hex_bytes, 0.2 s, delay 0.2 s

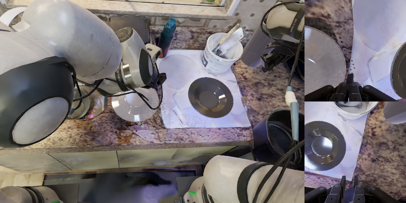R 500 559 465, 10 99 3, 94 -10 31, 19. L 103 752 468, 41 91 7, 90 -41 11, 1. Camera 844, 10 88 47, 99 -11 0

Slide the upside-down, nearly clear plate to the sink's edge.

800800800800800800CA48048057FE800800800FE9
